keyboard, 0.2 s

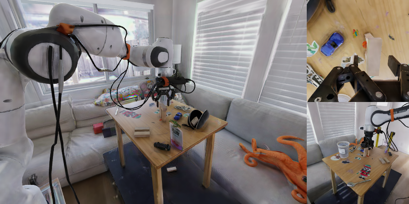R 48 308 687, -1 100 0, -97 -1 -23, 60. Camera 402, -1 39 92, 100 2 0

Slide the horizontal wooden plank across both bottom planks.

> x1
